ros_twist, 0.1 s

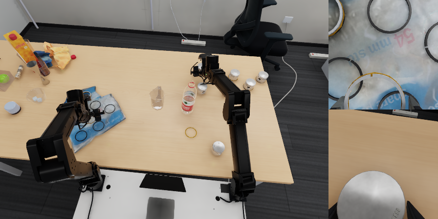R 680 -180 30, 79 14 -60, 18 -98 0, 60. L 283 391 57, 41 12 -90, 29 -96 0, 58. Camera -158 1 867, 54 3 -84, 6 -100 1

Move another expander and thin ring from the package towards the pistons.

right_twist: {linear: {x: -0.003, y: -0.001, z: 0.047}, angular: {x: 0.00, y: 0.00, z: 0.00}}
right_gripper: {position: 0.072}
left_twist: {linear: {x: -0.004, y: -0.073, z: -0.005}, angular: {x: 0.01, y: 0.01, z: -0.16}}
left_gripper: {position: 0.045}
